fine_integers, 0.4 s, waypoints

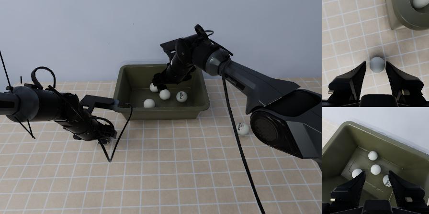R 538 10 88, 44 24 -86, 49 -87 1, 65. L 360 219 30, 33 -7 -94, -21 -98 0, 50. Camera 15 23 519, 69 2 -72, 0 -100 -2
53776,1024,8813,-28174,-7467,-7663,6521,36032,21927,2977,30446,-3232,5232,4973

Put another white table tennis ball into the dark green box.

51933,-3694,11602,-28706,-6839,-7220,6640,36007,21813,1953,30418,-3325,5299,3588
